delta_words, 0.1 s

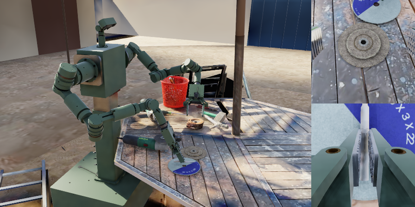R 139 813 1357, 44 90 -3, -7 0 -100, 7. L 236 667 1614, -13 64 -75, -98 1 17, 83. Camera 861, 0 34 94, 100 0 0

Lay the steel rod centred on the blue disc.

R down 11 tipaway 0 close 6 L right 0 tipaway 0 open 2
